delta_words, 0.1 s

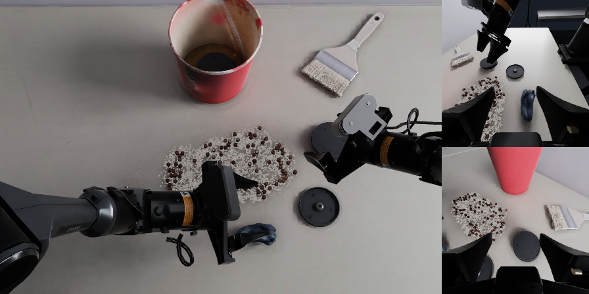R 185 778 354, -55 69 48, 66 0 75, 94. L 50 766 219, 85 50 17, 17 5 -98, 79. Camera 850, -1 92 40, 100 1 0

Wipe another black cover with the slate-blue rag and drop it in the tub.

R right 13 down 2 away 10 tipnear 1 cw 3 tipright 1 open 1 L down 7 near 16 tipnear 2 cw 3 tipright 1 close 1
